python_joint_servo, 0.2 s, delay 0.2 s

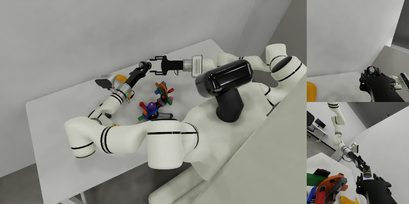R joints 35 87 -142 -75 17 -36 -3, 430 10 294, 48 88 0, 69 -37 62, 46. L joints -36 -79 157 65 142 -53 117, 438 54 302, 50 -87 0, -71 -41 58, 35. Camera -176 348 1035, 48 -27 -83, -49 -87 0
right.servo_j([0.610, 1.514, -2.476, -1.302, 0.292, -0.622, -0.051])
right.gripper.move(0.046)
left.servo_j([-0.632, -1.384, 2.744, 1.138, 2.485, -0.925, 2.036])
left.gripper.move(0.035)

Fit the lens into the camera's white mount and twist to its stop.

right.servo_j([0.634, 1.526, -2.476, -1.301, 0.299, -0.589, -0.042])
right.gripper.move(0.047)
left.gripper.move(0.000)
